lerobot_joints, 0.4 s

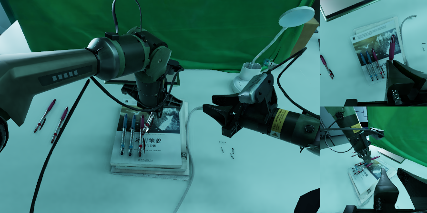R joints 16 85 -33 -57 -42 37, 334 -82 181, 61 72 -32, 76 -65 -1, 36. L joints -41 107 -87 10 61 -23, 354 60 127, 26 -6 -96, -32 -95 -3, 8. Camera 5 53 518, 68 -2 -73, 2 -100 4
{"right_j1.pos": 15.5, "right_j2.pos": 85.3, "right_j3.pos": -33.5, "right_j4.pos": -56.6, "right_j5.pos": -41.7, "right_j6.pos": 37.0, "right_grip.pos": 36, "left_j1.pos": -41.5, "left_j2.pos": 107.3, "left_j3.pos": -87.4, "left_j4.pos": 10.1, "left_j5.pos": 60.5, "left_j6.pos": -22.6, "left_grip.pos": 8}

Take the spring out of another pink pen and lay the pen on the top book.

{"right_j1.pos": 14.2, "right_j2.pos": 85.1, "right_j3.pos": -35.3, "right_j4.pos": -64.6, "right_j5.pos": -39.4, "right_j6.pos": 43.3, "right_grip.pos": 36, "left_j1.pos": -40.7, "left_j2.pos": 110.4, "left_j3.pos": -85.7, "left_j4.pos": 7.7, "left_j5.pos": 61.0, "left_j6.pos": -39.6, "left_grip.pos": 0}
